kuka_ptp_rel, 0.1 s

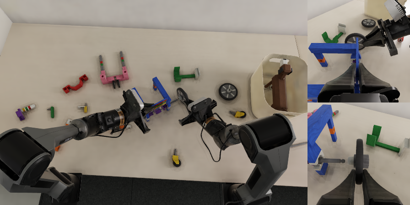R joints 21 112 -22 -13 -58 1, 333 -121 50, 73 48 -48, 55 -83 0, 10. L joints -36 94 -31 42 -33 -24, 278 22 125, 47 -72 -50, -84 -54 -1, 4. Camera -3 0 878, 37 2 -93, 6 -100 0

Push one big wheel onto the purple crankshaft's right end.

R: PTP_REL {A1 -0.06, A2 -0.01, A3 -0.01, A4 -0.04, A5 -0.02, A6 -0.04}
R: GRIP(0.0)
L: GRIP(0.0)
